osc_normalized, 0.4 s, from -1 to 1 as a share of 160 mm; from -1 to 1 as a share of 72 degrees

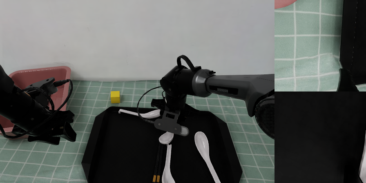R 453 -90 19, 29 -12 -95, 37 93 0, 29. L 299 210 131, 16 -35 -92, -3 -94 35, 39. Camera 8 30 529, 75 0 -66, -1 -100 -1

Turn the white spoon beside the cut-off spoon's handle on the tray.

[0.002, 0.000, 0.001, 0.003, 0.001, 0.001, 1.00, -0.011, -0.012, 0.000, 0.001, 0.003, 0.000, 0.21]
